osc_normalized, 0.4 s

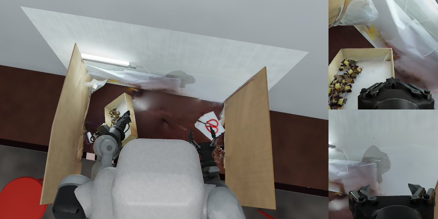R 307 -215 250, 96 14 -24, 15 -99 1, 89. L 403 125 163, 75 -18 -63, 32 -75 59, 2. Camera 21 -40 1394, 31 -1 -95, 2 -100 2

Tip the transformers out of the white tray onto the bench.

[0.000, 0.000, 0.000, 0.000, 0.000, 0.000, -1.00, 0.118, -0.274, 0.175, -0.390, 0.124, 0.119, 1.00]
